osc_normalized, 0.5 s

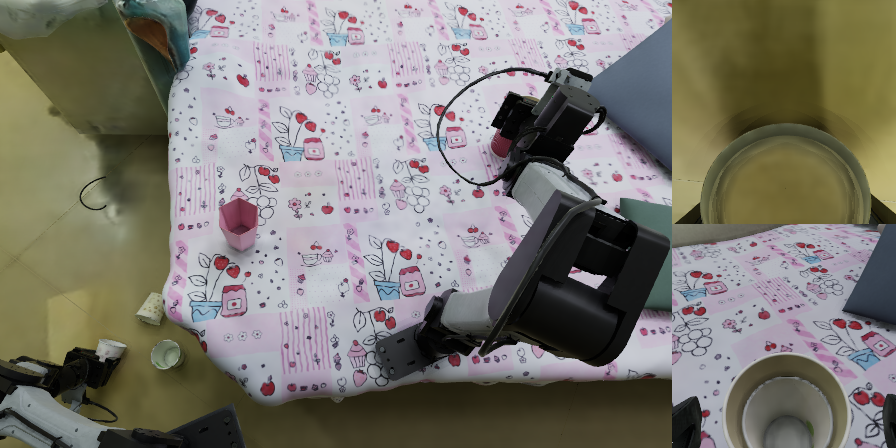R 282 -551 644, 61 -72 -34, -75 -66 5, 90. L 296 464 32, 30 -28 -91, 65 76 -2, 59. Camera 5 19 1161, 35 -23 -91, -39 -92 8

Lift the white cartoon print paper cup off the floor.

[0.001, 0.000, 0.002, 0.003, 0.002, -0.003, -0.83, 0.001, -0.002, -0.004, 0.000, 0.000, 0.000, -0.17]
